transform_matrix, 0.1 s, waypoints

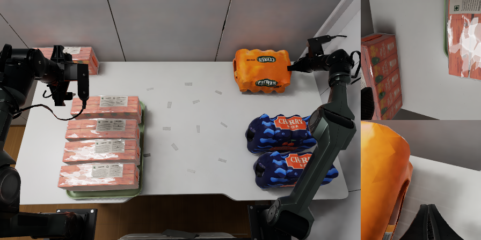R 592 -507 81, 57 14 -81, 25 -97 1, 0. L 402 308 253, 42 0 -91, -91 0 -42, 82. Camera 2 -2 862, 40 -3 -92, -1 -100 2
right matrix: 0.785 0.246 0.569 0.592 0.203 -0.969 0.139 -0.507 0.585 0.007 -0.811 0.081; gripper: 0.000
left matrix: 0.002 -0.909 0.417 0.402 -1.000 -0.004 -0.005 0.308 0.006 -0.417 -0.909 0.253; gripper: 0.082

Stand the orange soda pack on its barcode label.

right matrix: 0.781 0.245 0.575 0.594 0.200 -0.970 0.141 -0.507 0.592 0.005 -0.806 0.072
left matrix: 0.002 -0.904 0.428 0.401 -1.000 0.000 0.005 0.310 -0.005 -0.428 -0.904 0.260; gripper: 0.083
